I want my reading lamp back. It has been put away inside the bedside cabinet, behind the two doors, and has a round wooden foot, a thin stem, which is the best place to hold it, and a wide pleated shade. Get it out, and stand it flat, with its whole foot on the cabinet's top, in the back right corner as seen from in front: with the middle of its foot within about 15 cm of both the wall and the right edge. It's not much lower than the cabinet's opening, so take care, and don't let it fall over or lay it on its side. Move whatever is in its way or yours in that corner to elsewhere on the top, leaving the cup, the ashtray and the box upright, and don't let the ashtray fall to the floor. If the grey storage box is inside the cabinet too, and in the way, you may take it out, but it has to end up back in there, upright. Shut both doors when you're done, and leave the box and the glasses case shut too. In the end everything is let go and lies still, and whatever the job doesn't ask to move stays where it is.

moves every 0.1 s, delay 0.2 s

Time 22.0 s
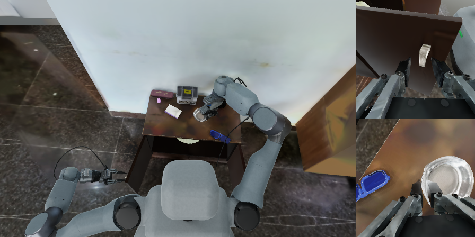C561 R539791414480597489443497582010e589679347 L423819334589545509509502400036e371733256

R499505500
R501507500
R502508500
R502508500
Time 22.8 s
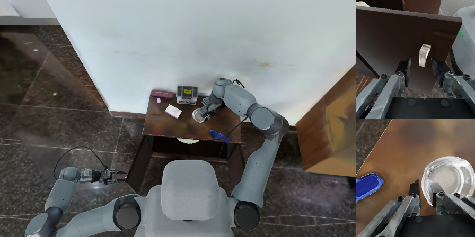C561 R538795414479597490443497582024e589682349 L423819334589545509509502400036e371733256

R502501499
R502501498
R502502499
R502502499
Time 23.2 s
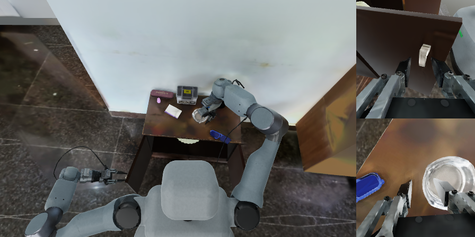C561 R538795414479597489443497582042e589682349 L423819334589545509509502400036e371733256

R502502499
R502502499
R502502499
R503501499
R502501499
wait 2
R507483503
R512466506
R522459521502503498500
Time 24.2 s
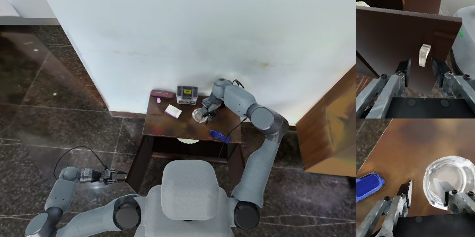C561 R539795413480597489443498582042e589681348 L423819334589545509509502400036e371733256

R529464529504506496500
R530472529504506495500
R527477525504505495500
R524481522503505496500
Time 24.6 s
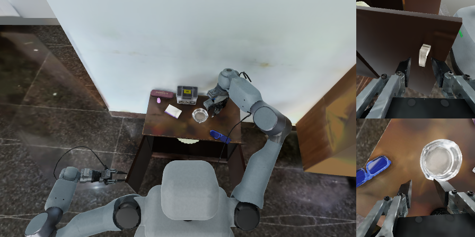C561 R548782420484598492447498585042e589678346 L423819334589545509509502400036e371733256

R525481522503505496500
R525482522503505495500
R522484519503504496500
R515490513502503497500
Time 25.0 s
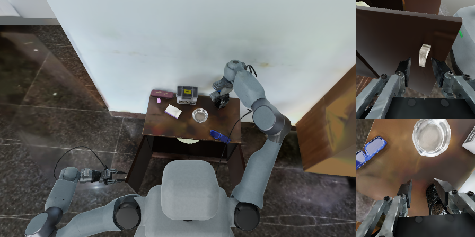C561 R559774429490599497453498588042e588677346 L423819334589545509509502400036e371733256

R514494511502503497500e492498502
R512497510502502498500e491498502
R512495511502502498500
R511495509501502498500
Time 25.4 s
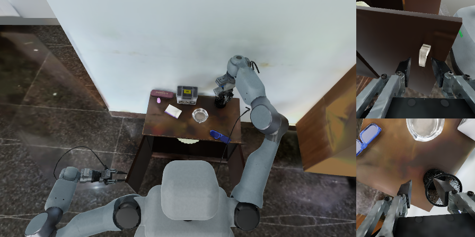C561 R565770434494600500456498590042e586677347 L423819334589545509509502400036e371733256

R507497507
R506499506501501499500
R506498505
R505498505501501499500
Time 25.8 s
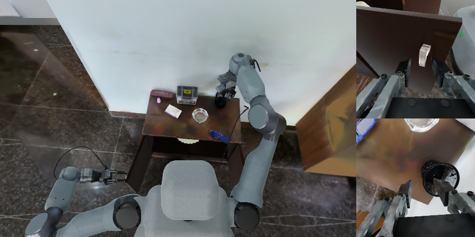C561 R569769437496600501458497591042e584678348 L423819334589545509509502400036e371733256

R506498505
R505499504500501499500
R503499502
hold
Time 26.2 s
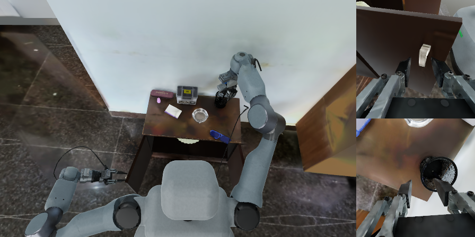C561 R571768439497600503459497591042e584678349 L423819334589545509509502400036e371733256

hold
hold
R500514500
R501527500
R501531498
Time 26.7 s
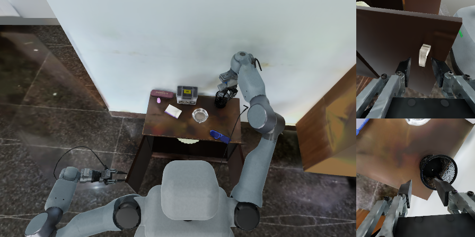C561 R572769440498600503460496592042e584679349 L423819334589545509509502400036e371733256

R501525498
R501520500
R501520499
R501512499500500500460
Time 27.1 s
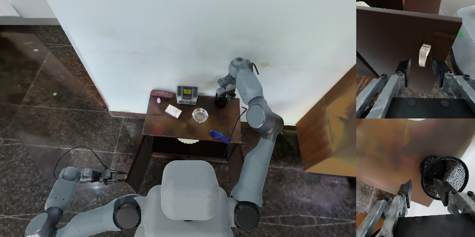C561 R571779440498600503460497591042e584682351 L423819334589545509509502400036e371733256

R501504499500500500460
R501500500501501500470
R502500500500501500490
hold
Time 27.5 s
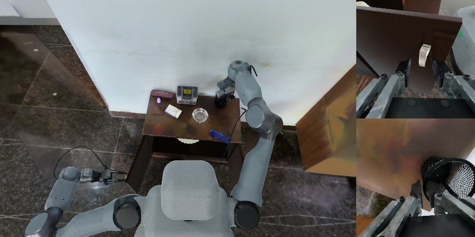C561 R571783440498600503460497591008e584683351 L423819334589545509509502400036e371733256

hold
hold
R499482500
R499465500
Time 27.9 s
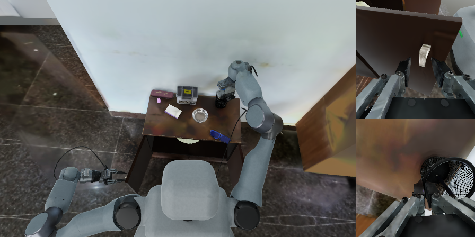C561 R572783440499600503460497592005e584683351 L423819334589545509509502400036e371733256

R498470504
R498488504
hold
hold
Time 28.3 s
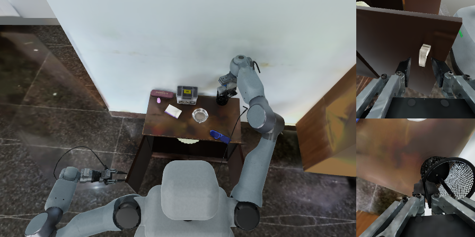C561 R572774440498600503461497592005e584680350 L423819334589545509509502400036e371733256

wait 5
R484501501501495500496
R469502502500491500496
R464502502500490500496
R469504503500491500496
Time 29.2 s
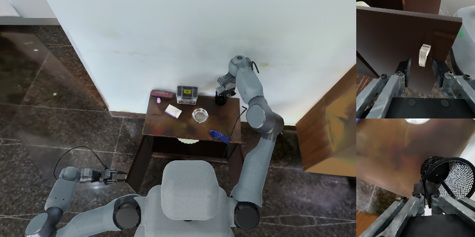C561 R568774440498600503457497590005e583681350 L423819334589545509509502400036e371733256

R476505503500493500496
R478506503500494500496
R484505503500495500496
R489503503501496499496
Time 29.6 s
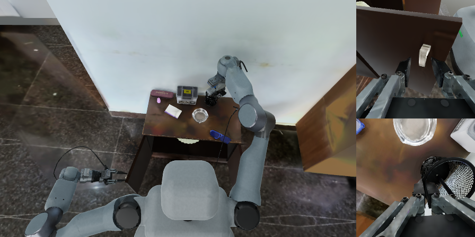C561 R555776441497600502446497584005e576682353 L423819334589545509509502400036e371733256

R494506502
R498508501
R501509500
R502506500e505507502
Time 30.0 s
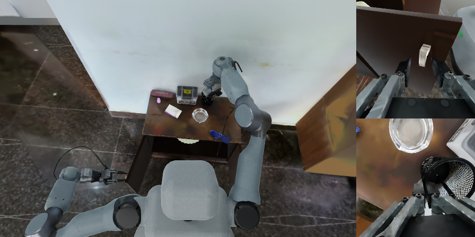C561 R551778442497600503442496581005e574683354 L423819334589545509509502400036e371733256

R503506500e505507502
R501507500
R503508500
R503507500
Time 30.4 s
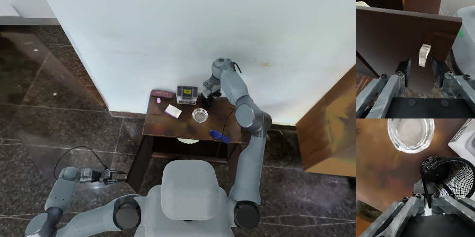C561 R550780441498600503442496581005e575685354 L423819334589545509509502400036e371733256

R504504501500500500536
R504502501500500500536
R504501501500501500529
R504501500500501500511
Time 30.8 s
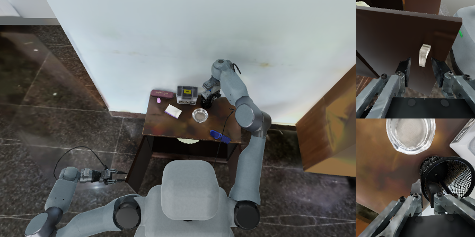C561 R550782441497600503441496581020e575685354 L423819334589545509509502400036e371733256

R504501500
R503501500
R502501501
R503501501
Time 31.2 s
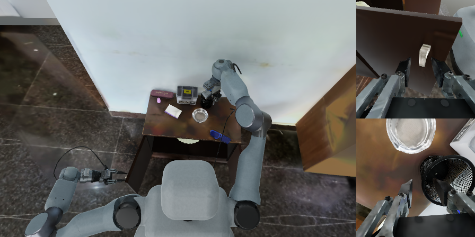C561 R551782442497600503442496581040e575685354 L423819334589545509509502400036e371733256

R502500500
hold
R502500500
R502500501
R502500501
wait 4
R502479499
R502457498
R500459488503497506535
R499477474504495513535
R502494470501496510526
R499499468501494510509
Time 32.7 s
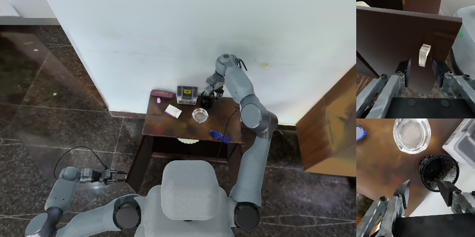C561 R552770439491599505441491580058e580679349 L423819334589545509509502400036e371733256

R498500464502492513500
R505500470501495511500
R503500469502495510500
R503499465503493511500
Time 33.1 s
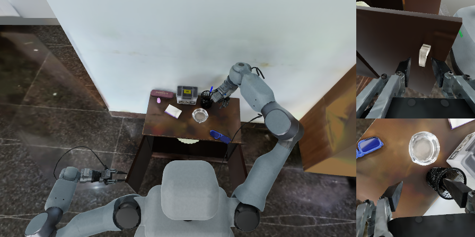C561 R553769427475597507438478575075e598673338 L423819334589545509509502400036e371733256

R507499467502494510500
R505502467503494510500e542515470
R505501465505494510500e547521463
R505501464505495511500
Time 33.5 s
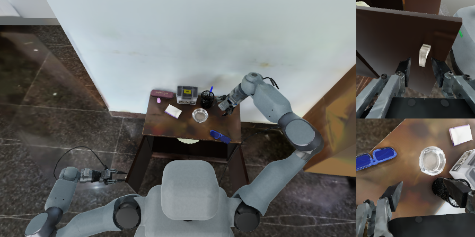C561 R555768415461592508436466569075e613674326 L423819334589545509509502400036e371733256

R501500464507494510500
R503503463508495509500
R504505461508496508500
R500503474504497505500e524529469
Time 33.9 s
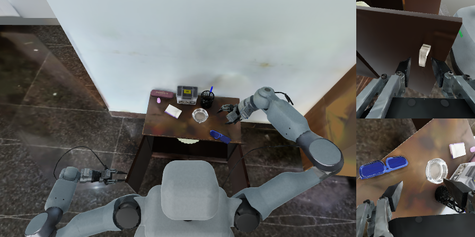C561 R559769402448584514437451561075e630683311 L423819334589545509509502400036e371733256

R498505475506498504500e522534467
R499507471511498504500
R498510461511498506500
R494505475506498504500
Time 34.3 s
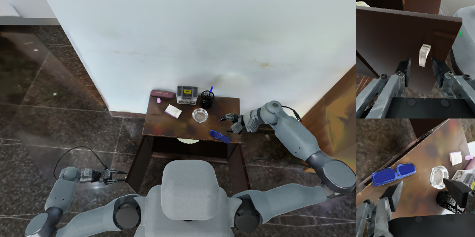C561 R561771392442579521439441553075e641696295 L423819334589545509509502400036e371733256

R491509479507499502500
R492515476512500500500
R489517471511500502500
R484518475512500501500
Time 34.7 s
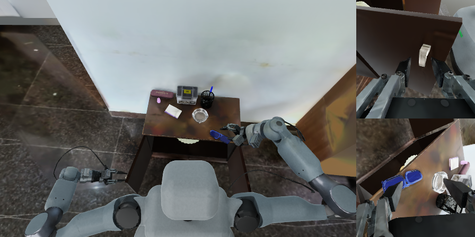C561 R561776382440574531440433544075e646714278 L423819334589545509509502400036e371733256

R485523478514501499500
R484521478510501500500
R482522484509501500500
R482527491512501498500
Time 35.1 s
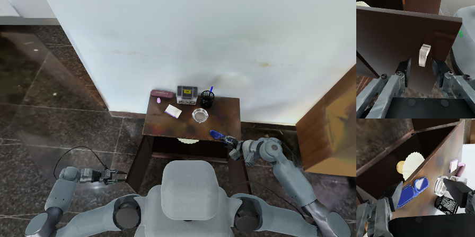C561 R558785373441567545440427532075e643736259 L423819334589545509509502400036e371733256

R482527489509501499500e491511480
R482528491508501499500e495504487
R484532496509501496500
R484530494507500497500
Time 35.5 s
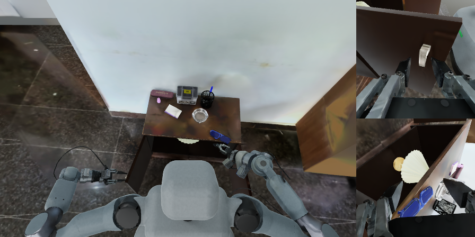C561 R553795371445561557438424522075e639745249 L423819334589545509509502400036e371733256

R484529496509500497500
R486532498511501496500
R486532496508500496500
R487532498508500495500
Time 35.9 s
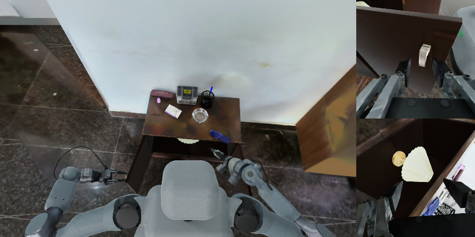C561 R548807371450555567433426511075e637748247 L423819334589545509509502400036e371733256

R488533502510501493500
R488532500508501494500
R486531502508501493500
R486533506509501492500
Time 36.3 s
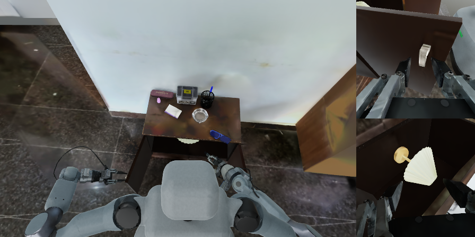C561 R544819371456550575427432502075e631758245 L423819334589545509509502400036e371733256

R486532505507501493500
R488532507507501491500
R487532510507501490500
R487532509506501491500
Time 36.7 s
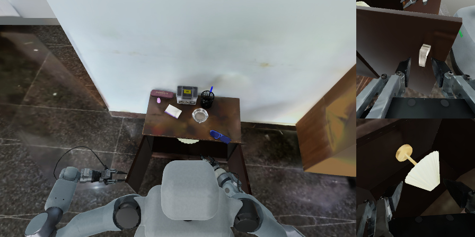C561 R539831373463545581419442495075e623771245 L423819334589545509509502400036e371733256

R488531511507501490500
R488533513507501489500
R489532513506501490500
R490531516505501490500
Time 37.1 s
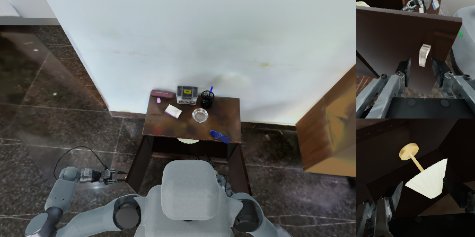C561 R534843378470540587411456490075e613783247 L423819334589545509509502400036e371733256

R489530518506500489500
R489527518506500490500
R494519510503500494500
R496512511502501495500
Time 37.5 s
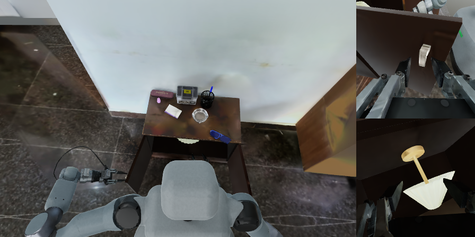C561 R530854385477536591405470487075e602792252 L423819334589545509509502400036e371733256

R496508515503501495500
R493507516502500496500
R497508513502500496500e497505517
R497506510502500497500e500503517
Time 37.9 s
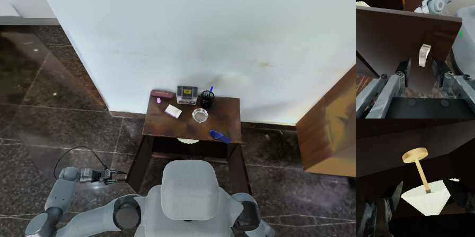C561 R528858390480534592403478487075e597796257 L423819334589545509509502400036e371733256

R497505507501500497500
R498504507501500497500
R497503507
R497503507501500498500
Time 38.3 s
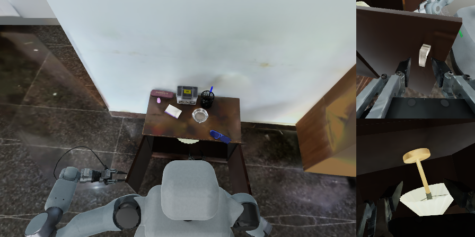C561 R527861394482533593402482487075e596798262 L423819334589545509509502400036e371733256

R497503507502500498500e501501514
R497501504e503500512
hold
hold
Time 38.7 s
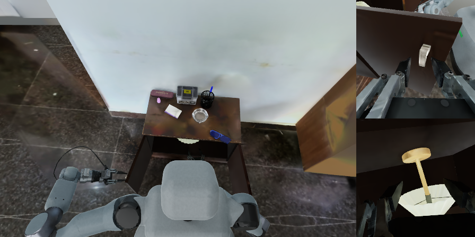C561 R525862396483531594402485487075e594799266 L423819334589545509509502400036e371733256

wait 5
R501502506500501499500e496502503
R502506521501502496500e485507512
R501509540502504493500e471513522
R501512554503505492500e459515533
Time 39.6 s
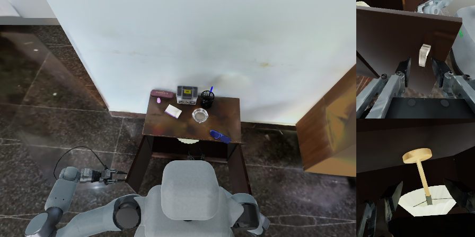C561 R526863398484531594402487488075e593799268 L423819334589545509509502400036e371733256

R498514559502506491500e453513539
R494516556500506491500e451509541
R488513548499504492500e454505538
R488511536498503494500e463501530
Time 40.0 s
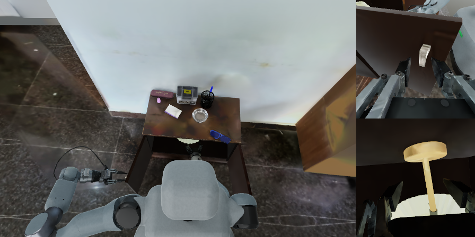C561 R524867419494529595400498494075e578804280 L423819334589545509509502400036e371733256

R493508521498502496500e477499519
R497504508e490499507
R501503501
hold
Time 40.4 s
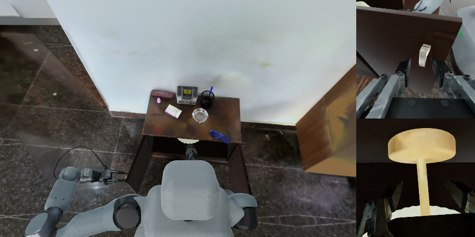C561 R520870431499531595400505497075e565805291 L423819334589545509509502400036e371733256

hold
hold
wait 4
R500500500500500500460
R500500500500500500460
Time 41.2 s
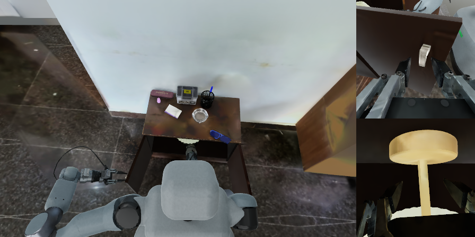C561 R520870431499531595400506497075e565805292 L423819334589545509509502400036e371733256

R500500500500500500460
R500500500500500500460
R500500500500500500465
R499500500500500500479
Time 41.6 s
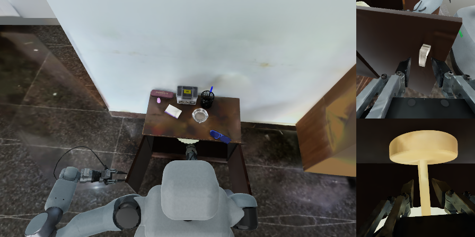C561 R520870431499531595400506497028e565805292 L423819334589545509509502400036e371733256

R500500500500500500486
R500500500500500500486
R500500500500500500486
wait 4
R500494499e503500497
R500483499e507501493
R500477499e509501492
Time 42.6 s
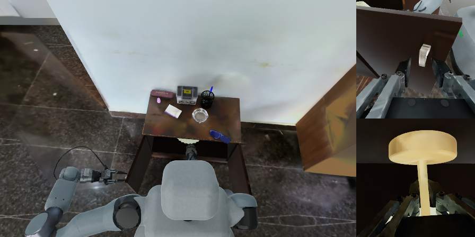C561 R520870431499532595400506497015e565805291 L423819334589545509509502400036e371733256

R500480503e506500496
R499489503
R501496502
R501496502
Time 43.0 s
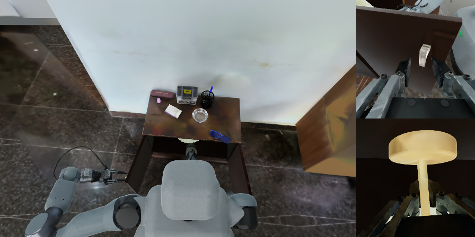C561 R520865430499532595400506497015e567805289 L423819334589545509509502400036e371733256

R501496502
R501496502
R501496502
R500496502
R500497502
R500498501
R500498501
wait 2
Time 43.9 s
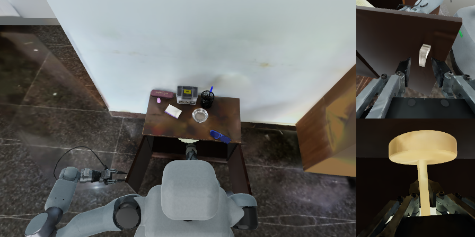C561 R520865430499531595400506497015e567805289 L423819334589545509509502400036e371733256

hold
R504499496501499500490e506500496
R511497482502496498490e523499485
R516496461502492497490e544496470
R514495438502488497490e559490457
R505489421502485499490e568481451
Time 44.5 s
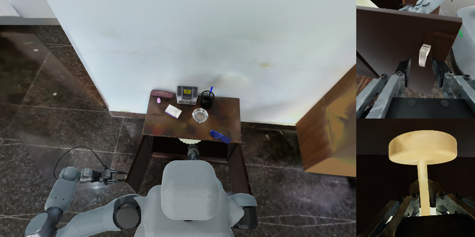C561 R524863426497529596400508494015e574804285 L423819334589545509509502400036e371733256

R493485407500482500490e570470451
R484481401498481502490e567462456
R480478405496482504490e557460464
R480480421495485505490e543464474
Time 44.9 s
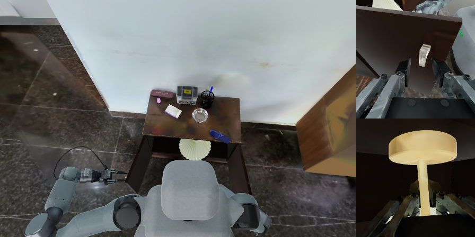C561 R527859395478528593404511474015e599796268 L423819334589545509509502400036e371733256

R485485449496491504490e526476486
R492493478498496502490e510490495
R497498494
hold
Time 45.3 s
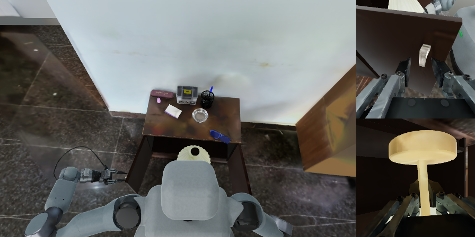C561 R522853369461532587409505458015e616784258 L423819334589545509509502400036e371733256

hold
hold
hold
hold
hold
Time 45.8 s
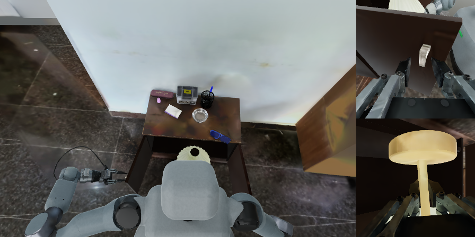C561 R521853368461532586410504457015e617782258 L423819334589545509509502400036e371733256

R501478492501494499490
R501457483502489498490
R497446477502487499490
R489446472500487501490e537456515
R487446477500489501490e532458519
R486443484500490501490
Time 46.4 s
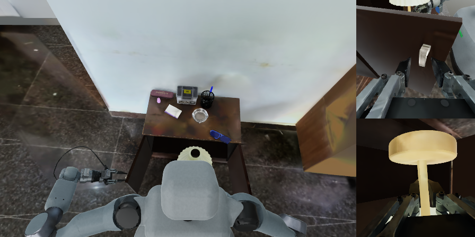C561 R521838360449532580417507445015e628770260 L423819334589545509509502400036e371733256

R488441500500492501490
R493442513501492501490
R499440524502493501490
R502443525502494500490
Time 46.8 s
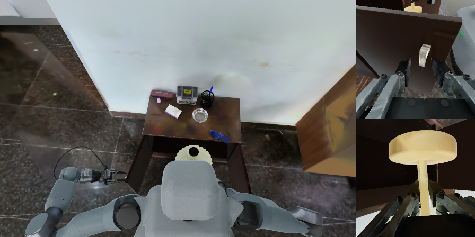C561 R518817356439533572425505434015e639755266 L423819334589545509509502400036e371733256

R505443525502495500490
R507444525502496500490
R511447528502497499490
R512449530502498499490
